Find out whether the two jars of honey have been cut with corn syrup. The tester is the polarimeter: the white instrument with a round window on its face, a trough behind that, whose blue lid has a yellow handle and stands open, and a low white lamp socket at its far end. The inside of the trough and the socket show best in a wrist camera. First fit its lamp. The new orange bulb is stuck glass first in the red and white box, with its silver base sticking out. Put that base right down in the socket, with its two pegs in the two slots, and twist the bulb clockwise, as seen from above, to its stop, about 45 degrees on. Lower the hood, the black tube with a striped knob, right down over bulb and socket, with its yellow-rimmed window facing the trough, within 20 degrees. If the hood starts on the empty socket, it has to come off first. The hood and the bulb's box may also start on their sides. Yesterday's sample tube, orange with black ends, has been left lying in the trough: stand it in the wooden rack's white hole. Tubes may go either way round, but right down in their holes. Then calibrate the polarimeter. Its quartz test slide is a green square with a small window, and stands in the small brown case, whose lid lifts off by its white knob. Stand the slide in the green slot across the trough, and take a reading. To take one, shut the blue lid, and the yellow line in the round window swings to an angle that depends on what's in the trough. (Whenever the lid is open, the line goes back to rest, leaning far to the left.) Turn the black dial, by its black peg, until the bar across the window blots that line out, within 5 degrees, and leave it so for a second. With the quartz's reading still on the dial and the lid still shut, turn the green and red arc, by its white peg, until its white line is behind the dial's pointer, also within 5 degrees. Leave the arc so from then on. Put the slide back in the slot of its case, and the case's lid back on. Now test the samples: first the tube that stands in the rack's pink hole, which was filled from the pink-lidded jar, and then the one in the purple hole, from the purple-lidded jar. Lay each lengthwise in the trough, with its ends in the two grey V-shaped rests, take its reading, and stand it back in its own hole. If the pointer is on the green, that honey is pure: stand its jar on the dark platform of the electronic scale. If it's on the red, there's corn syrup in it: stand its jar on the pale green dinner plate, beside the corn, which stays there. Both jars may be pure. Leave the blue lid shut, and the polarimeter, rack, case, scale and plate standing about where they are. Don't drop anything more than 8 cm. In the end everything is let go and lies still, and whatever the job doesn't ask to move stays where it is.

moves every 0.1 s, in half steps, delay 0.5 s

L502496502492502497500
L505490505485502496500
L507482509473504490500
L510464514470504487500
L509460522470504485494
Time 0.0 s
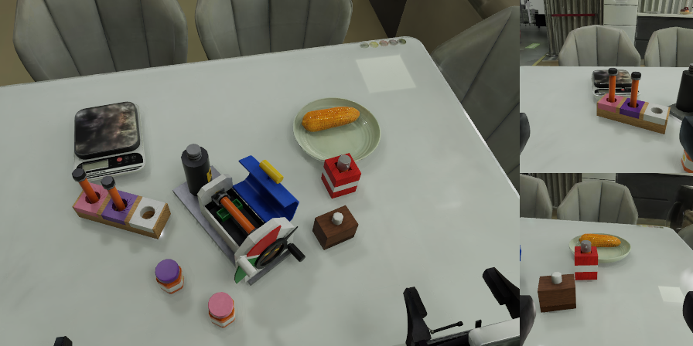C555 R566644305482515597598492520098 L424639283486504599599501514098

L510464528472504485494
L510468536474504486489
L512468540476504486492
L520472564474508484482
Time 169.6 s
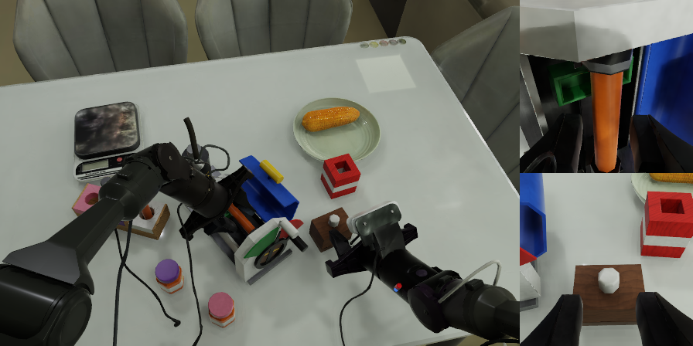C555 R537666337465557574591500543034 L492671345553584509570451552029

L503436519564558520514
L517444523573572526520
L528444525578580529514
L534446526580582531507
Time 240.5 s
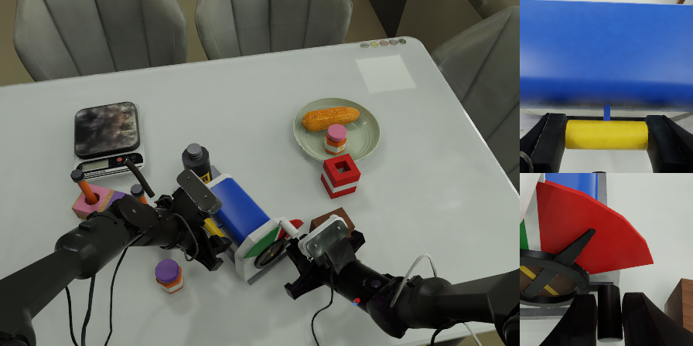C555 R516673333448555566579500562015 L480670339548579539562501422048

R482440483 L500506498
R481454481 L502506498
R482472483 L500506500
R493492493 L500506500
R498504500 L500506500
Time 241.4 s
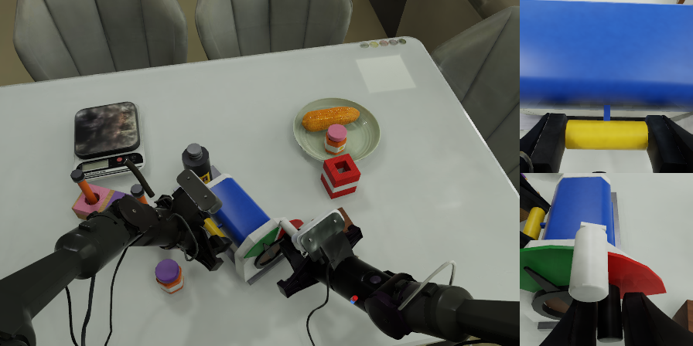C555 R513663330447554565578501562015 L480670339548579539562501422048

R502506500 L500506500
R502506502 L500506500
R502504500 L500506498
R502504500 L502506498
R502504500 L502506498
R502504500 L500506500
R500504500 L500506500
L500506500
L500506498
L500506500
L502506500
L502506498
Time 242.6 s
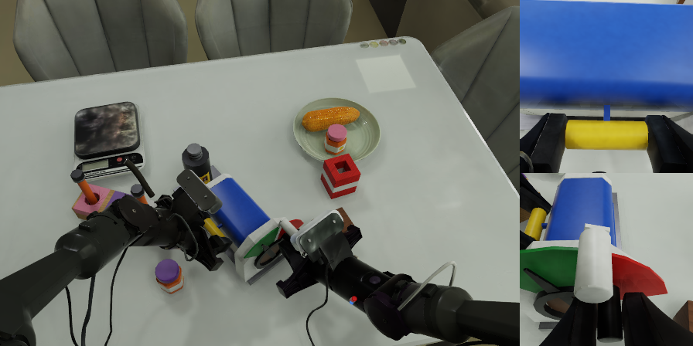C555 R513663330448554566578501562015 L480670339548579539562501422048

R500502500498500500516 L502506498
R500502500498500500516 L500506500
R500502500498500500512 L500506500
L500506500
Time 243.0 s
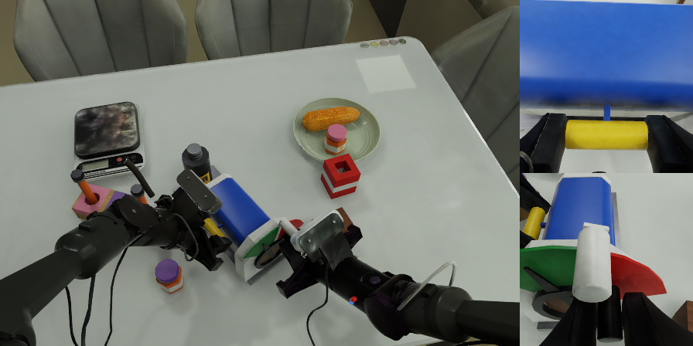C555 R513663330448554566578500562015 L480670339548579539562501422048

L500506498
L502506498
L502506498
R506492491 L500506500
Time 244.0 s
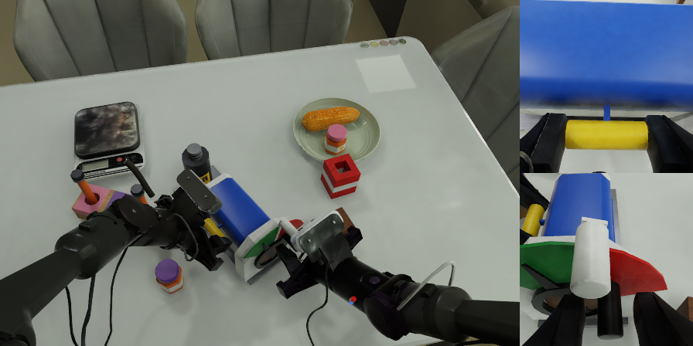C555 R513663330448555565579501562030 L480670339548579539562501422048

R581414535505526509500 L500506500
R585404562509530507500 L500506500
R579398573511530506500 L502506498
R569416564510524502500 L502506498
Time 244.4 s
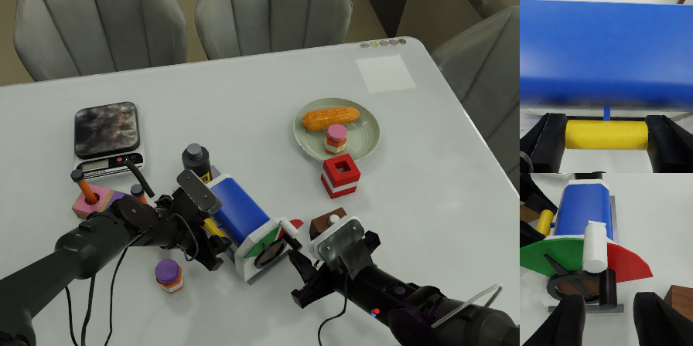C555 R518656324447553566579501562030 L480670339548579539562501422048

R558432554509520497500 L500506500
R541456535507514497500 L500506500
R528470525505510497500 L500506500
R514486512500506498500 L500506500
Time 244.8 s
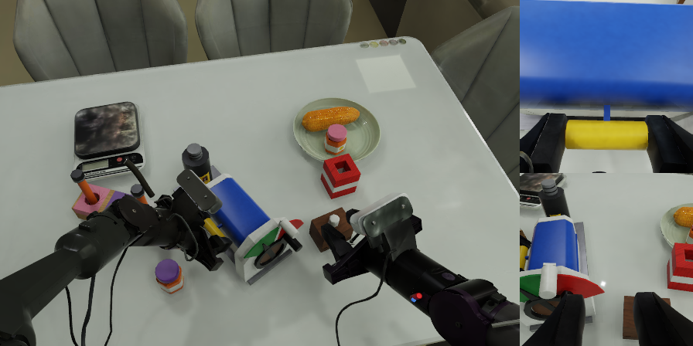C555 R531641330455548575587504550030 L480670339548579539562501422048

R507494507 L502506498
R504500503 L502506498
R504500503 L502506498
R503500505 L500506500
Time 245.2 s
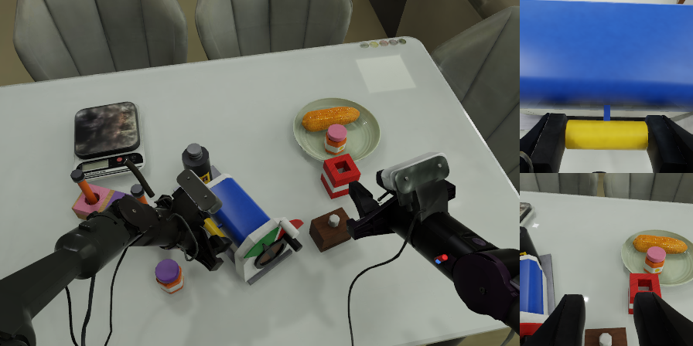C555 R539629338463543582592502540030 L480670339548579539562501422048

R501498504 L500506500
L500506500
L500506500
L500506500
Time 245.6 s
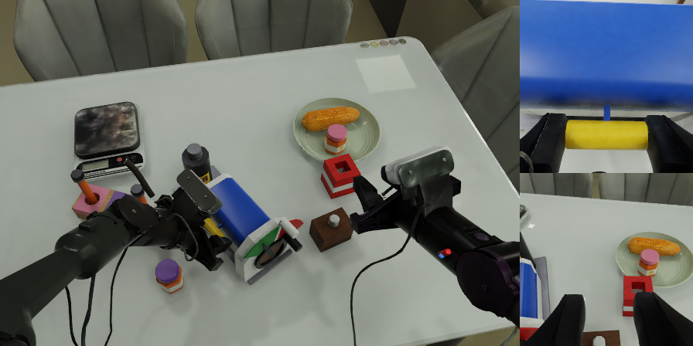C555 R541628339465544583592501539030 L480670339548579539562501422048

L502506498
L502506498
L500506498
L500506500
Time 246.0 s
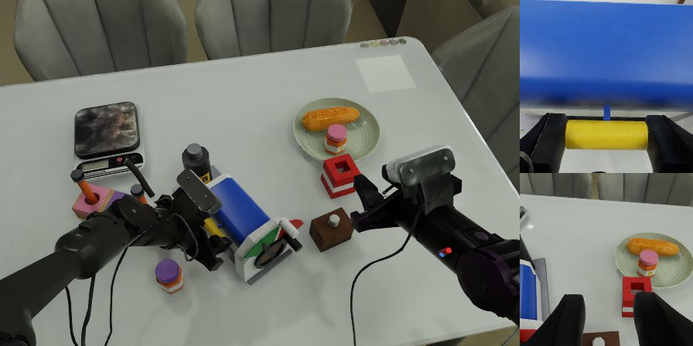C555 R541628339465543583592501538030 L480670339548579539562501422048

L500506500
L500506500
L500506498
L502506498
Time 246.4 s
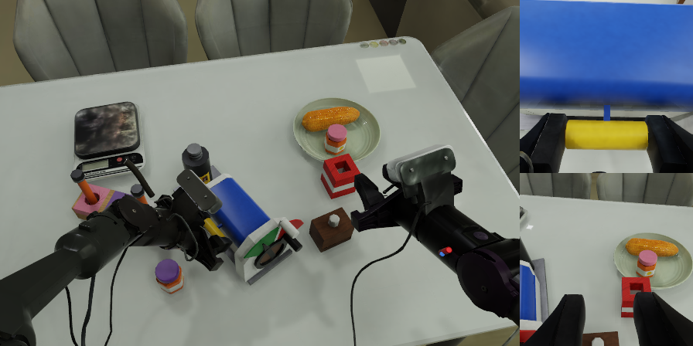C555 R541628339465543583593501538030 L480670339548579539562501422048

L502506498
L498490498
L494476497500500500490
L504452503
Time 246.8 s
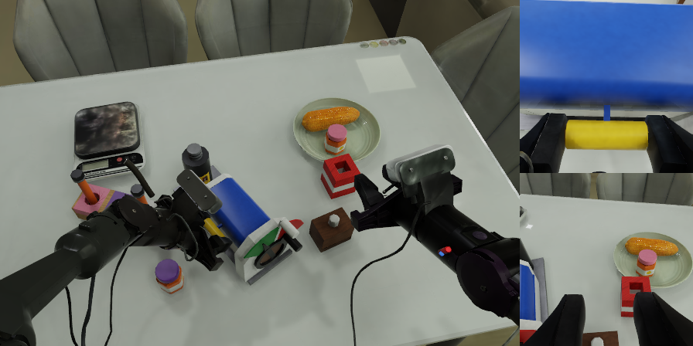C555 R541628340466544583593501538030 L480670339548579539562501422048

L517428509
L538412526
L557408539
L574426556500500500490
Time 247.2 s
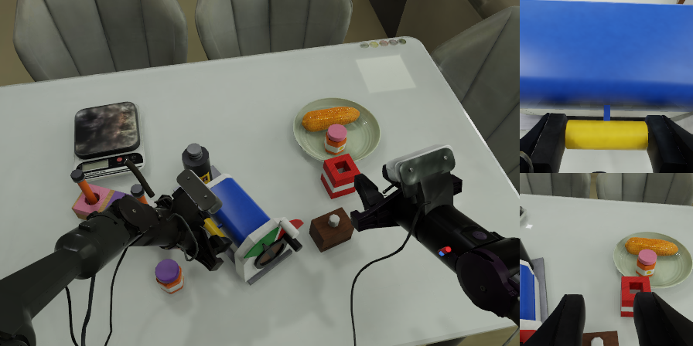C555 R541628340466544583593501538030 L480670339548579539563501422048

L583452564
L579478563500500502490
L570498558
L548506540
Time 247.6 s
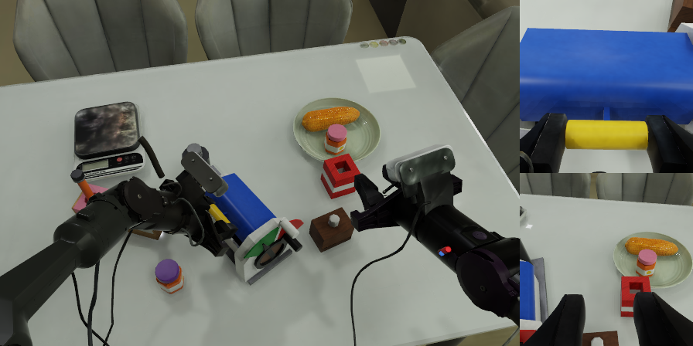C555 R541628340466544583593501538030 L486657344549578539563501422048

L530510525
L513504510499500504515
L502500500499500504515
L494496497499500504510
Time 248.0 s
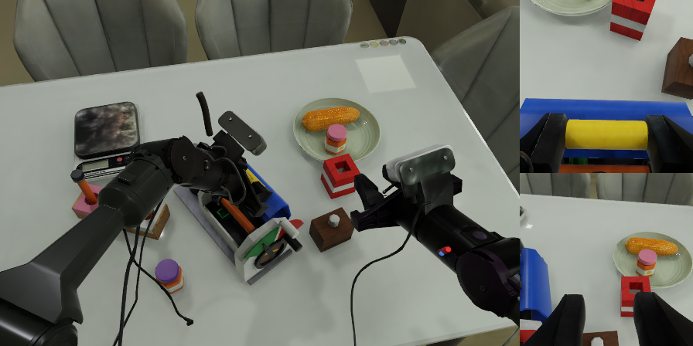C555 R541628340466544583593501538030 L499652354549577540563501422048

L495496495
L495496493
L495496493
L490484488
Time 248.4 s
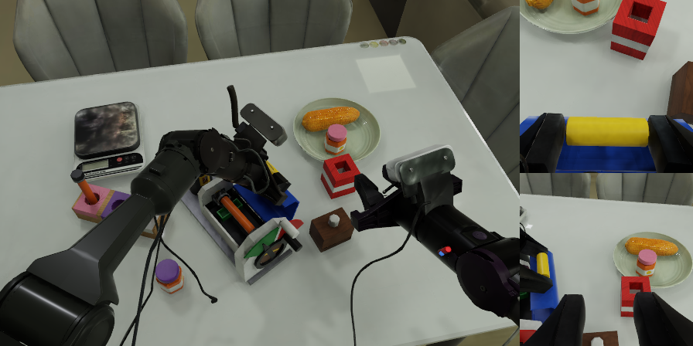C555 R541628340466544583593501538030 L505654359549577540563501422056

L482472483
L472454471
L465436464
L455436463489488492494
L449448464478478486494
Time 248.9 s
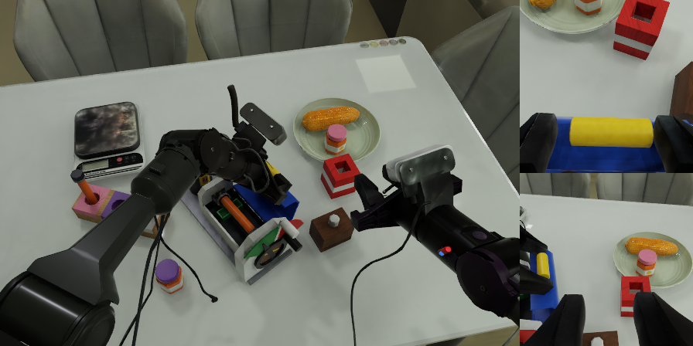C555 R541628340466544583593501538030 L505654360548578541563502422061

L449478466455456475483
L452502468439440466485
L458520471427428462481
L462530474421422461487
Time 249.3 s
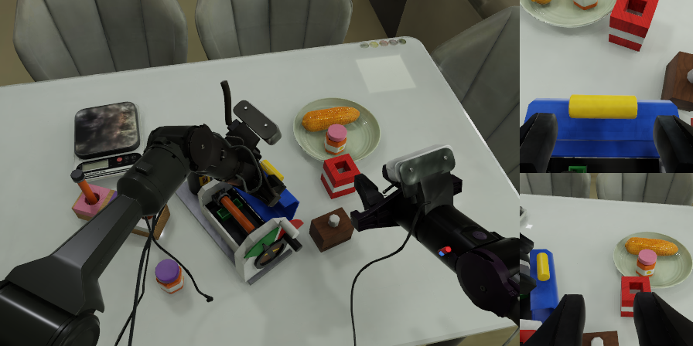C555 R541628340466544583593501538030 L501648355547579539563501422060

L466534474419420463494
L468542475419420465500
L474552476420422469500
L479560476420424471500
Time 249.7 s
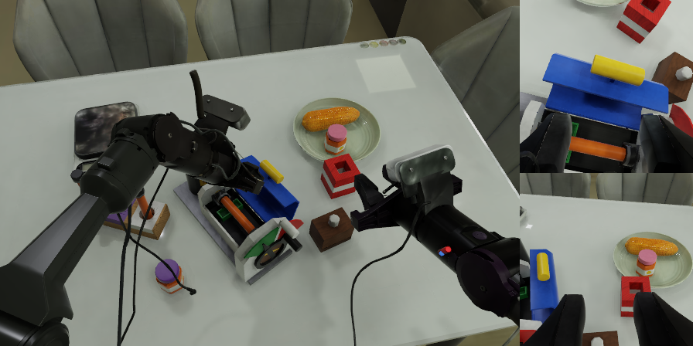C555 R541628340466544583593501538030 L493644351547582533579478443039

L491562478431436477500
L501562480440446480500
L511554482460468485500
L517544484473482490500
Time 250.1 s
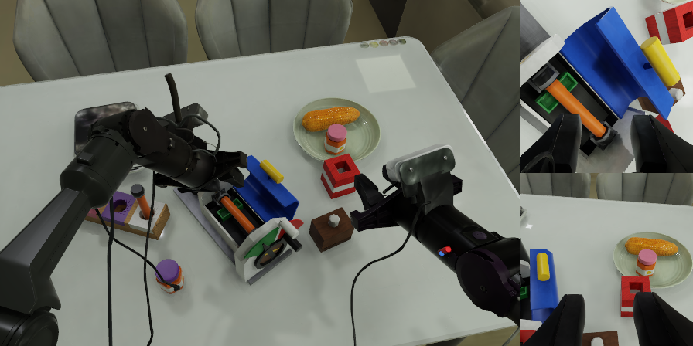C555 R541628340466544583593501538030 L486648349549584523586450498030

L514528488485494494500
L510516487489498494500
L508512487490500496500
L508510487490500496500
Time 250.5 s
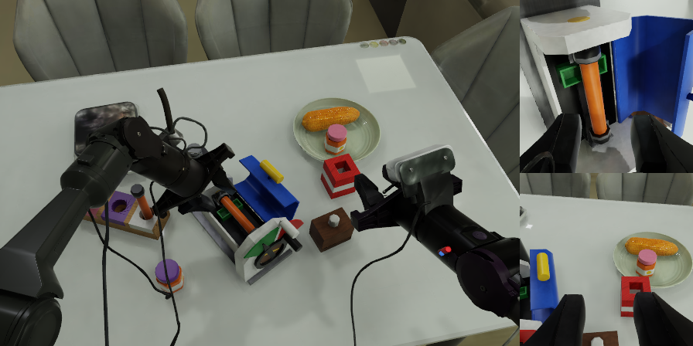C555 R541628340466544583593501538030 L483657347551585514573449545030

L508510487490500496500
L508508487490500496500
L506506487492502497500
L506504487494502497500
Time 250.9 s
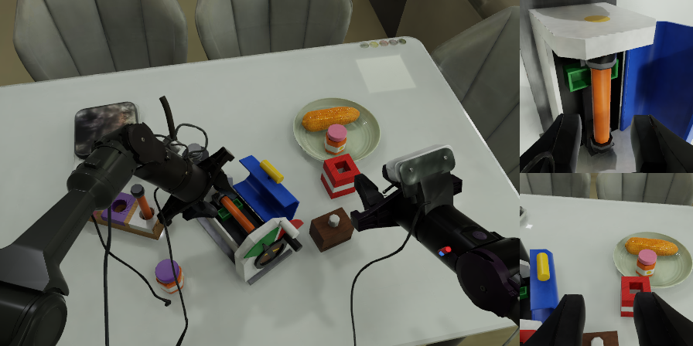C555 R541628340466544583593501538030 L484660347552585513569450552030

L504504490
L501502492
L501500496
hold
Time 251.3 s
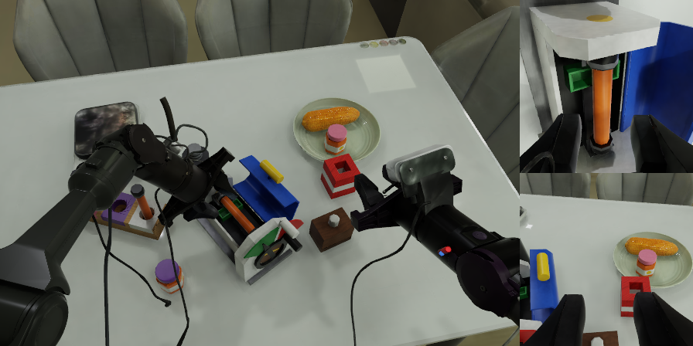C555 R541628340466544583593501538030 L484661347552584512568450553030

hold
hold
L506508501
L512516502
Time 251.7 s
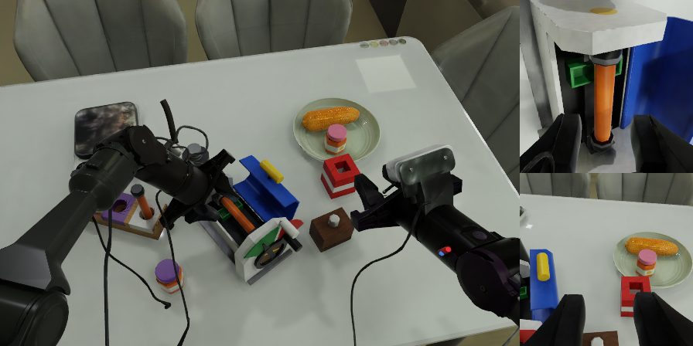C555 R541628340466544583593501538031 L485661346553584511568450555030

L522530503
L530542505500500502500
L525538508
L519530509
L509516509
L503506509
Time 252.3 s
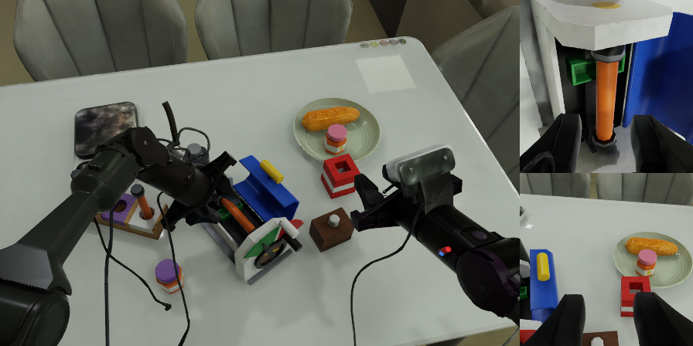C555 R541628340466544583593501538031 L486662345553584509568451554030

L501500508
L501500506
L501500506
L501500506
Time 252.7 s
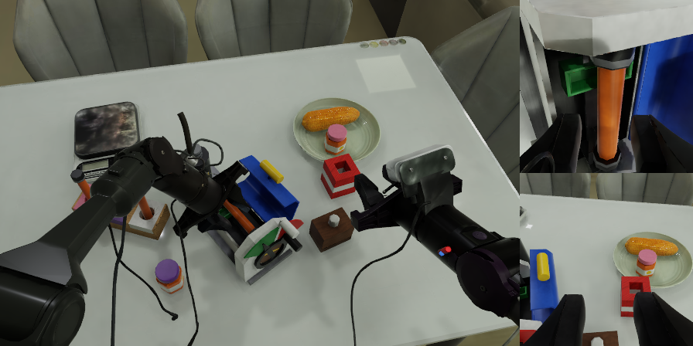C555 R541628340466544583593501538031 L490668345553585508569452554030

L499500504
hold
hold
hold
hold
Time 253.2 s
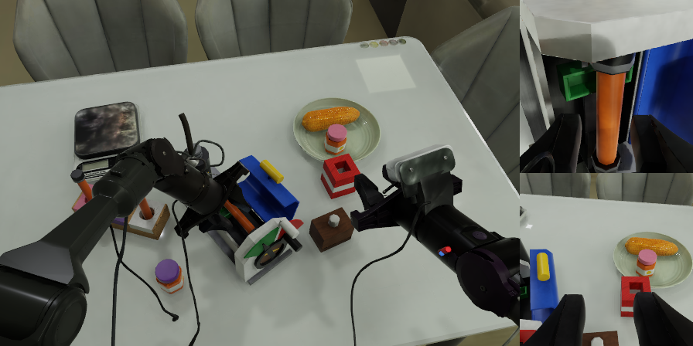C555 R541628340466544583593501538031 L490669346553585509569452554030

L502504502
L505508505
L507512505
L509510507
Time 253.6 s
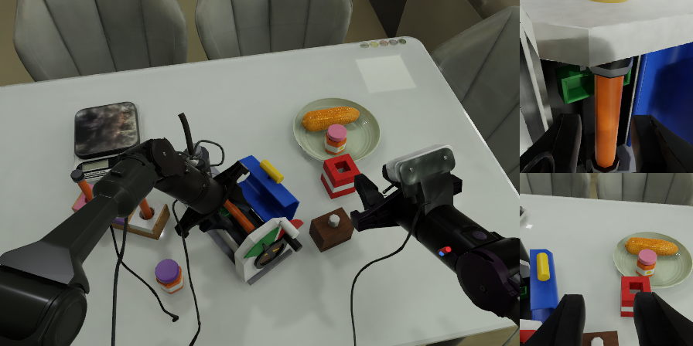C555 R541628340466544583593501538031 L490669346553585509568451554030

L507504507
L503498507
L501494506502502498470
L501494504502502498470
L500496502500500498484
L498498502500500500485
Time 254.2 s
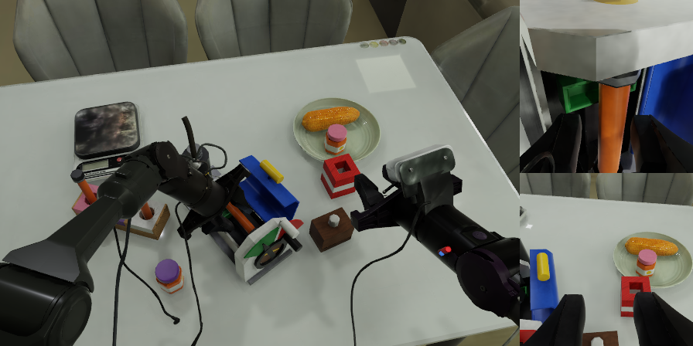C555 R541628340466544583593501538031 L491671346552585509569452555030

L498498502500502500485
L498486500
L498474502
L497456504
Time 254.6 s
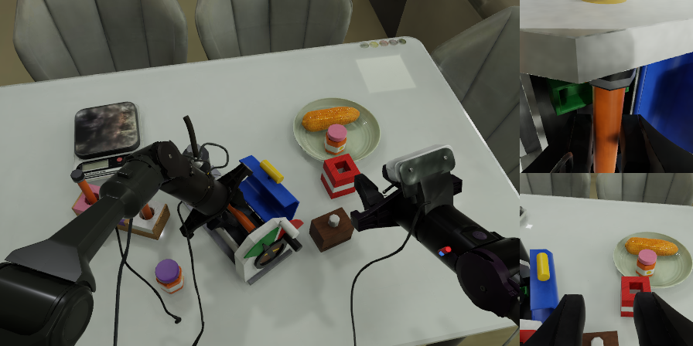C555 R541628340466544583593501538031 L491671347553584510568451554016

L495442503
L493434505
L489428508
L478422523518492503490
L470420536532488505490
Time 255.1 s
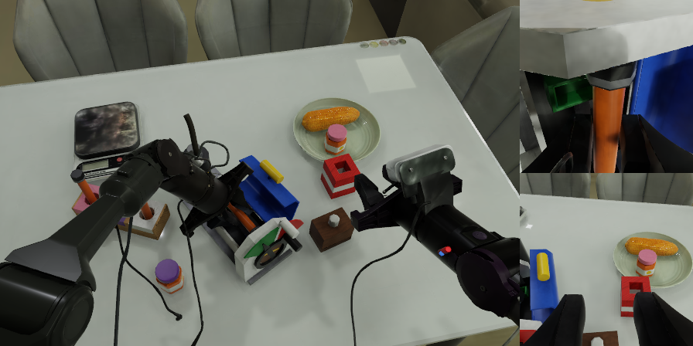C555 R541628340466544583593501538031 L492670347553584509569451554016

L442420562563482514490
L416422580589480524490
L375428587605484539490
L344430591611488552490
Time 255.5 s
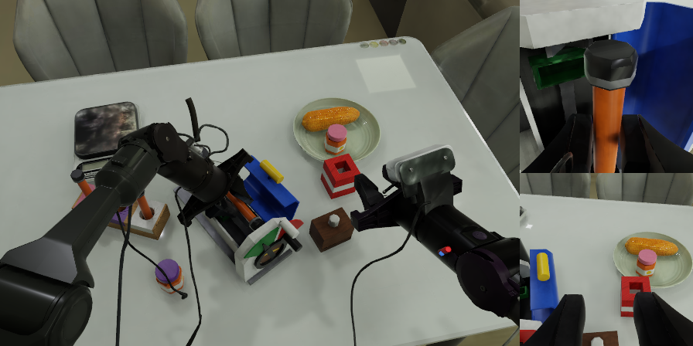C555 R541628340466544583593501538031 L491662348553584508569451553016

L327434584611488566490
L320436577611488578490
L328446550604484585490
L336452525597482590490
